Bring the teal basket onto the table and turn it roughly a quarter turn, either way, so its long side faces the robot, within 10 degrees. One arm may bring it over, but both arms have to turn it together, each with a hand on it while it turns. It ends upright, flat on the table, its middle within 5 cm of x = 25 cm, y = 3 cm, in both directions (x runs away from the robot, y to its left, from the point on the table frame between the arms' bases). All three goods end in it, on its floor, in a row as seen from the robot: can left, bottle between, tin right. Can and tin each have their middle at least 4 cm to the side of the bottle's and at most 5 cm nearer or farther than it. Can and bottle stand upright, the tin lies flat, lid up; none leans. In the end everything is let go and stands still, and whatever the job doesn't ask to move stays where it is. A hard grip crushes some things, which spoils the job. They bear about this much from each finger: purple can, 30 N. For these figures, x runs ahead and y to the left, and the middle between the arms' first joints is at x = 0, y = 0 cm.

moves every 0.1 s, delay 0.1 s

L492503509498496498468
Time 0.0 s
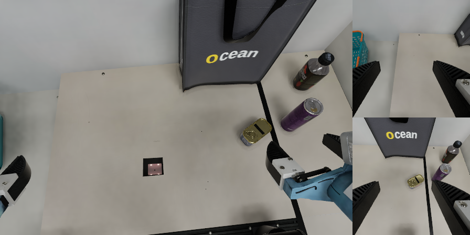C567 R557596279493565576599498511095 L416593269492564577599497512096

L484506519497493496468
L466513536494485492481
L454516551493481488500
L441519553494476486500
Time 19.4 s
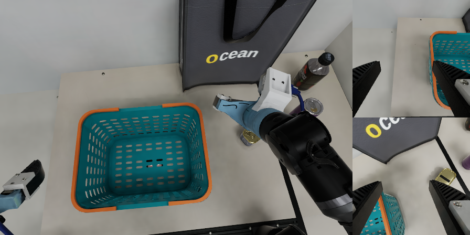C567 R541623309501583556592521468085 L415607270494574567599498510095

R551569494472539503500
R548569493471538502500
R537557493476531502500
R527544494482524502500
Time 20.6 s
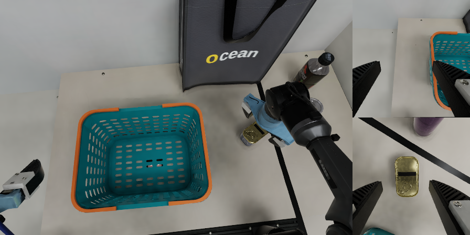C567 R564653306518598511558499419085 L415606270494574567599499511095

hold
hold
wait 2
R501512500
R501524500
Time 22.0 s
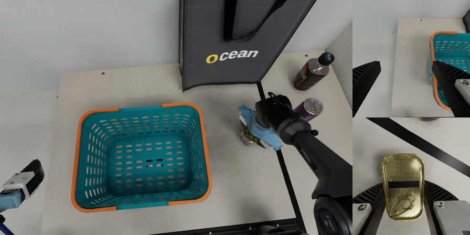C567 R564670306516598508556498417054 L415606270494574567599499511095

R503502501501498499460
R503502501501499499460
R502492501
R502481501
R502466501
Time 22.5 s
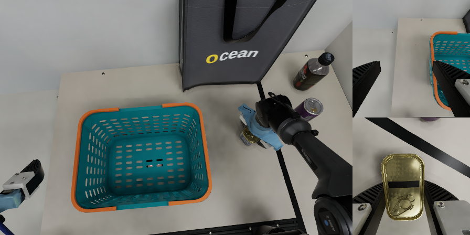C567 R564670306516598508556497417054 L415606270494574567599499511095

R501450502
R500450502
R498457501
R497473499
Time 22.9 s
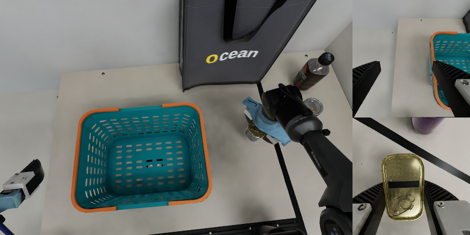C567 R566658307518598509557497418054 L415606270494574567599499511095

R497483499
R496489500
R496490501
R496490501
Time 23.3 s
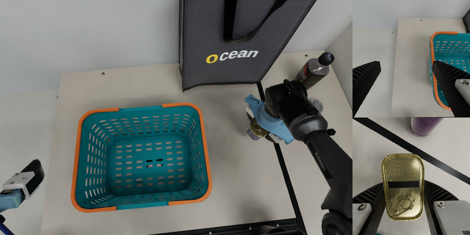C567 R566656307518598508557496418054 L415606270494574567599499511095

R496490501
R497492501
R498495500
R498497500
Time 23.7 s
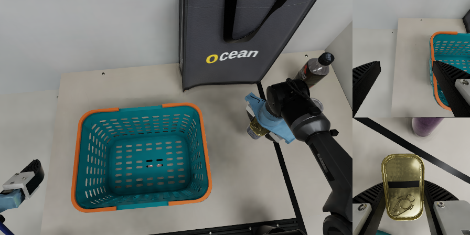C567 R565654307517598509557498418054 L415606270494574567599499511095

hold
hold
hold
hold
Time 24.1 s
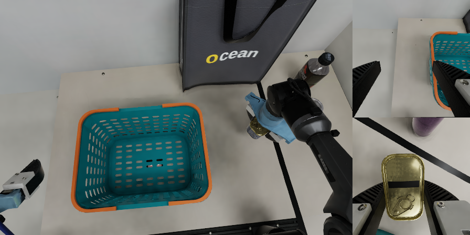C567 R565653307517598509557498418054 L415606270494574567599499511095

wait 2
R493487498505496501490
R487474497510492502490
R475453493518486503490
R467441489522481505490
R459435487524477505490
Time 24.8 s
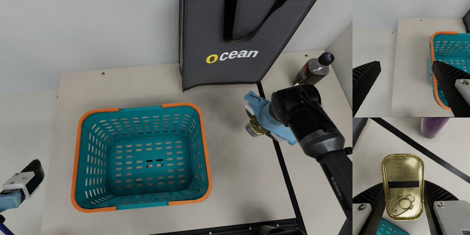C567 R560642306513596524564510424054 L415606270494574567599499511095

R454433487525475506490
R444446484520472505490
R435455482516469503490
R424472481511467501490
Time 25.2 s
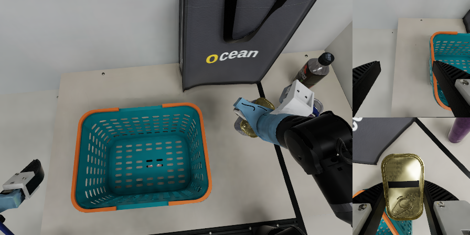C567 R543622300497587548582530451054 L415606270494574567599499511095

R419485480507467499490
R419495480506468499490
R417500482507469500490
R416505482509470502490
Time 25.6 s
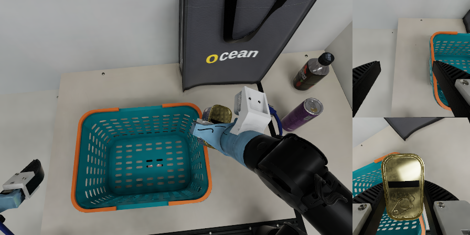C567 R516617292478585549594532487054 L415606270494574567599499511095

R415507481510471505490
R435530486501479494490
R455555491491488480490
R481574498484497471490
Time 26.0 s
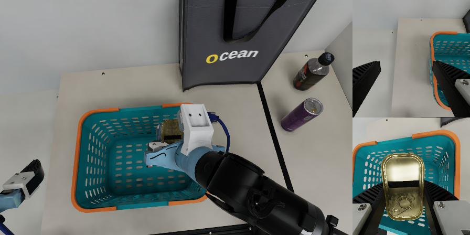C567 R492623285466584542594531515054 L415606270494574567599499511095

R497580501482503469490
R507576502485504474490
R510573502488505479490
R509563503493504488490
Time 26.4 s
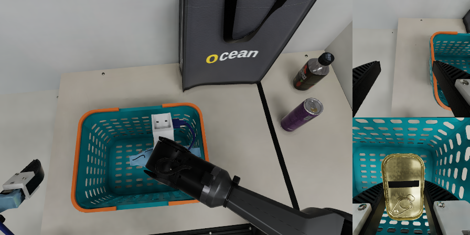C567 R491651284498597523599499512054 L415606270494574567599499511095

R508556503496503494490
R505548503
R503541504
R501527504
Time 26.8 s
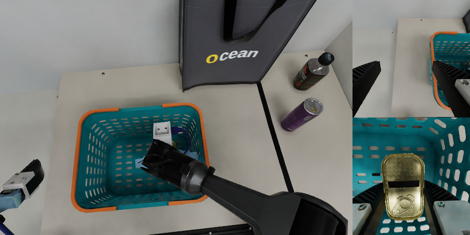C567 R493665283504598518599495510054 L415606270494574567599499511095

R502515504
R503508505502501500516
R503506505502500499516
R504506504501500499514
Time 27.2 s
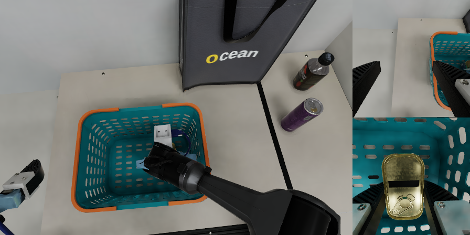C567 R492669283503598519599496509061 L415606270494574567599499511095

R505506502
R504506501
R504505501
R503503501
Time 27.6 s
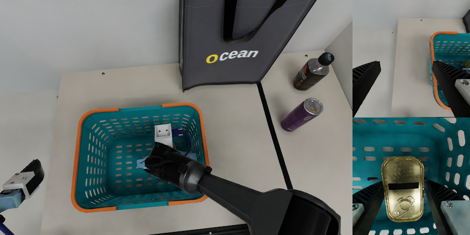C567 R493669284503598520599495510069 L415606270494574567599499511095

R502503500
R501502499
hold
hold
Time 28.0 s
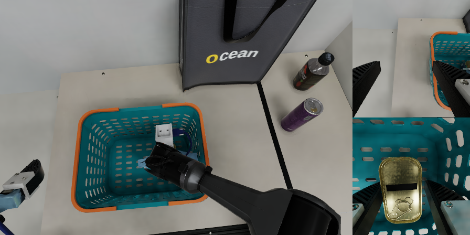C567 R493670284503598520599495509069 L415606270494574567599499511095

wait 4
R499485500
R498470500
R495444500503499505500
R494423499505498510500
R492411498510496520500
R492408497515493527500
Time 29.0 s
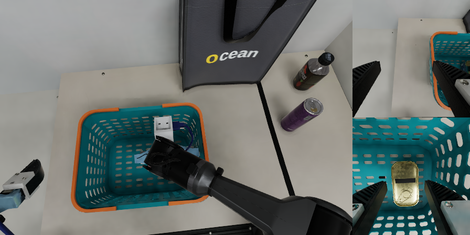C567 R492650286495597526600502510069 L415606270494574567599499511095

R500409500518493529523
R508412505520493527523
R533439515513497511514
R555462526505501497500
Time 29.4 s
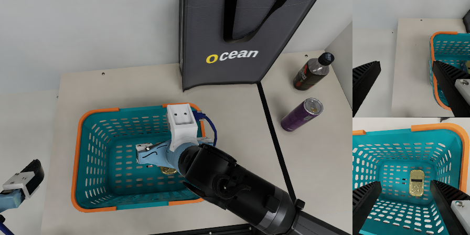C567 R495622288468584544595526519091 L415606270494574567599499511095

R571487529500502492500
R578498527499501494500
R579501523500500498500
R579503520500501498500
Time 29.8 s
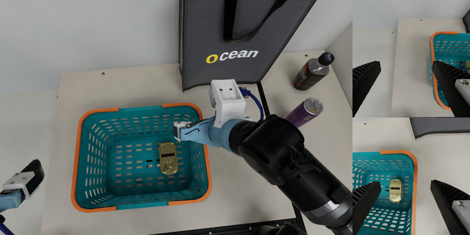C567 R521620299478587545597518513092 L415606270494574567599499511095

R577501518501502498500
R577500518503504498500
R578500516506506497500
R578500515509508497500
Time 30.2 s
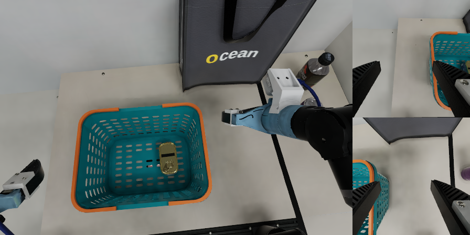C567 R550622305484587547599515506092 L415606270494574567599499511095

R579503513513510495500
R579504514516512493500
R578507512517514491500
R577509510517515490500
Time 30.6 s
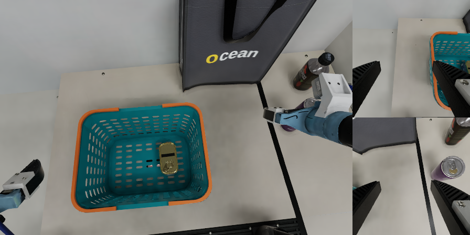C567 R574626307496583556599509494092 L415606270494574567599499511095

R562506508515512491500
R548502507513509492500
R526497506509505495500
R512495505506502498500
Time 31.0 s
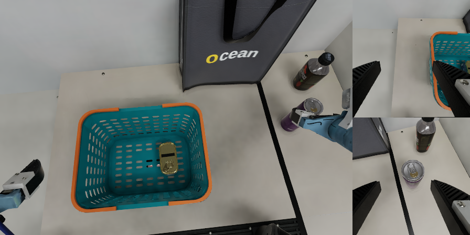C567 R595630308513574566598500481092 L415606270494574567599499511095

R503494504504501499500
R501495503
R500495503
R500495503
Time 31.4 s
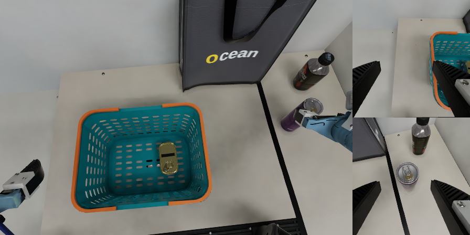C567 R596630308514573567598500480092 L415606270494574567599499511095

R499495502
R499496502
R499497501
R499498501
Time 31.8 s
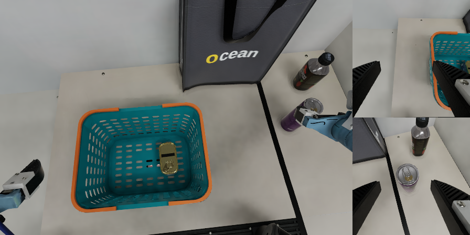C567 R596629309514572568598500480092 L415606270494574567599499511095

hold
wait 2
R501512505499499500500
R502525511
R503537517
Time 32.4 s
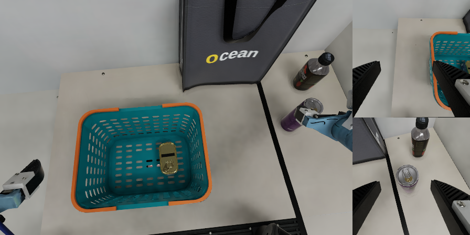C567 R596630309514571569598500480092 L415606270494574567599499511095

R503545521
R504540520
R504534518
R503521512500500501460
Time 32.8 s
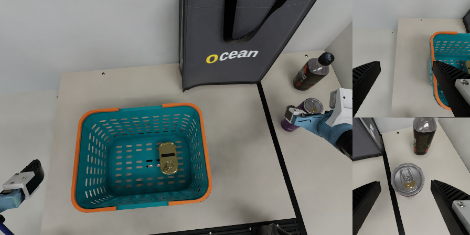C567 R597642316513572568598500481092 L415606270494574567599499511095

R502512506500500501460
R500506502499500501470
R501505500499500501489
R501505499498500501493
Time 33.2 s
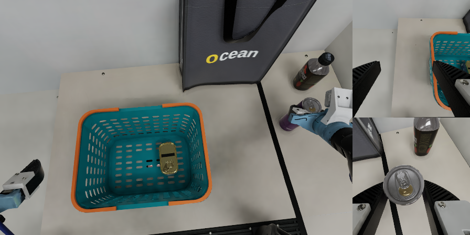C567 R597645318513571569598500481056 L415606270494574567599499511095

R501505499498500501493
R501505499498500501493
R500496499
R500486499
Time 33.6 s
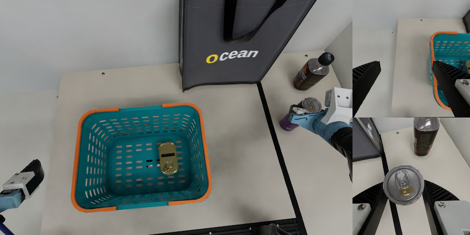C567 R597645318513571569598500481056 L415606270494574567599499511095

R499469498499500501504
R500454499
R501452499501500499490
R501458499
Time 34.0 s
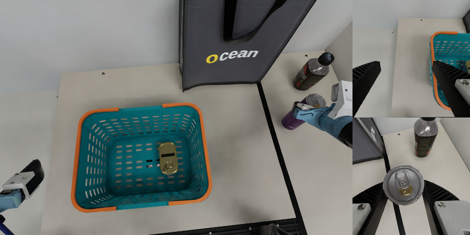C567 R597638318511573567598502481056 L415606270494574567599499511095

R500474498501500499504
R500484498
R500490498
R501490499
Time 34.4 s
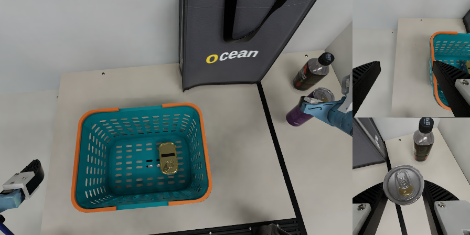C567 R597632318511573567598502481055 L415606270494574567599499511095

R501490499
R501490499
R501492500
R501495500
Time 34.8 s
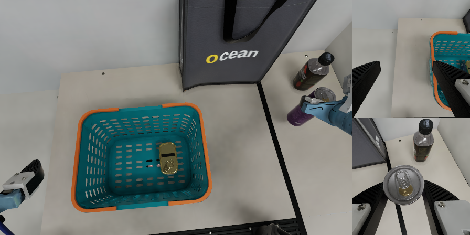C567 R597630318512572568598501482055 L415606270494574567599499511095

R500498500
hold
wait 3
R488491497500497500500
R477483494500494500500
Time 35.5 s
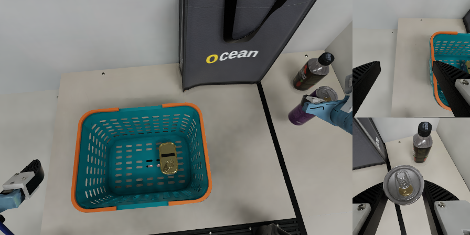C567 R597629318512572568598501481055 L415606270494574567599499511095

R458469490500488500500
R444459487500484500500
R434454484500481500500
R431453482499480500500
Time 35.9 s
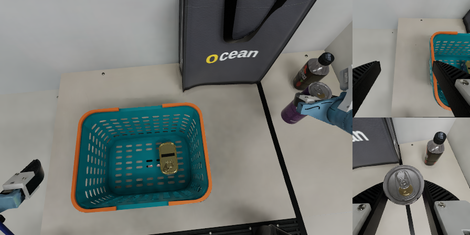C567 R581616315502571570600500497055 L415606270494574567599499511095

R430457480499480500500
R429461480499479500500
R427467479499479500500
R425471479499478500500
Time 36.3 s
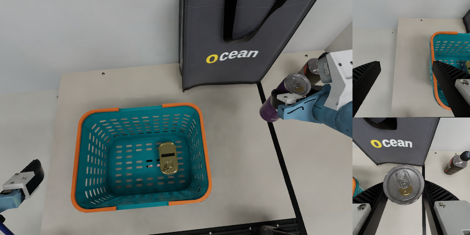C567 R557601309485571569598500522055 L415606270494574567599499511095

R423477479499478500500
R422481479499478500500
R421488480499477500500
R419494481498477499500
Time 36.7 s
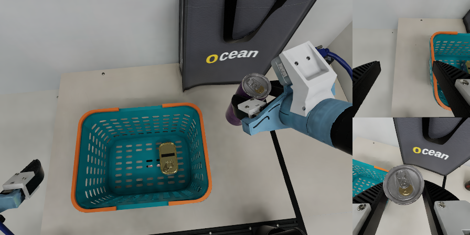C567 R529592302466570563588500548055 L415606270494574567599499511095

R418500481498477499500
R418504481498477499500
R418506481498476499500
R416505482499476499500
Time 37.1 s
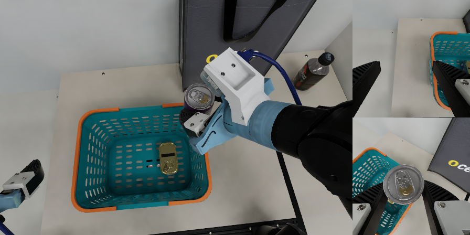C567 R502592295451572549572501570055 L415606270494574567599499511095

R414504481500476500500
R414503480501475500500
R414508479501476501500
R413513478500476501500
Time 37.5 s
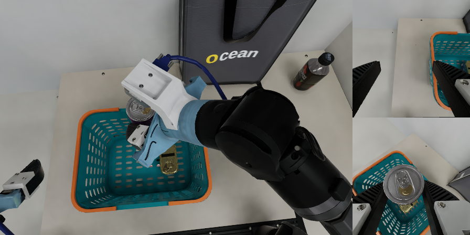C567 R475593290441573535551499586055 L415606270494574567599499511095

R429536481499486501500
R444556485499495501500
R466573492500505501500
R481582499500511501500
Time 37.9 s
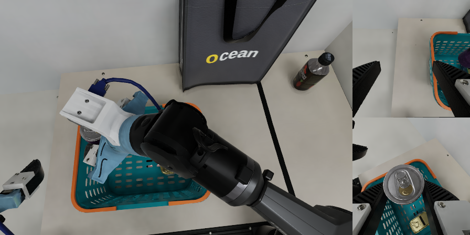C567 R457605285437573527541501591055 L415606270494574567599499511095

R490581503501510500500
R492571503502507502500
R492556502502503503500
R492551500
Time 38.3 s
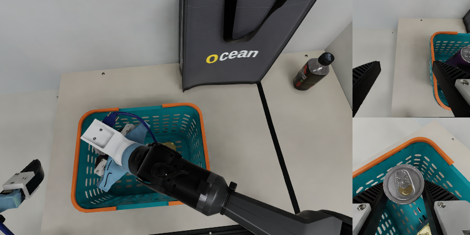C567 R455633285442574534551500586055 L415606270494574567599499511095

R494543499
R495538499
R496524499
R497514499
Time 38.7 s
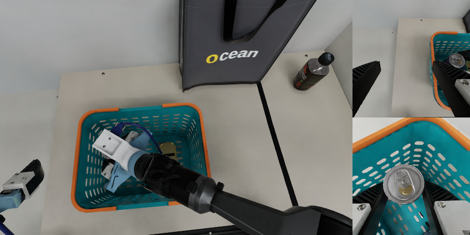C567 R454644285441573535551500586055 L415606270494574567599499511095

R498509498500499500531
R499509497500499499531
R499509497500499499521
R499509497500499499505
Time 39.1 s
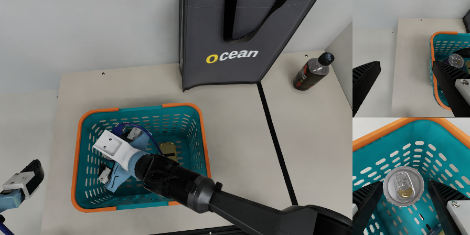C567 R454645286440572536551500586085 L415606270494574567599499511095

R500507498
R500504499
hold
hold
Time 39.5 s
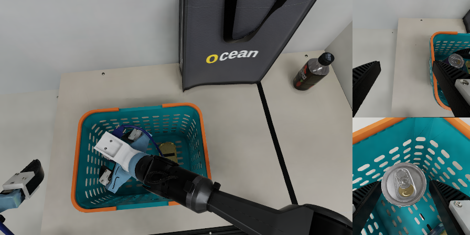C567 R454646285441573535551500586086 L415606270494574567599499511095

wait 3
R507487496
R513474493
R529455489500502500500
R542440487500503500500
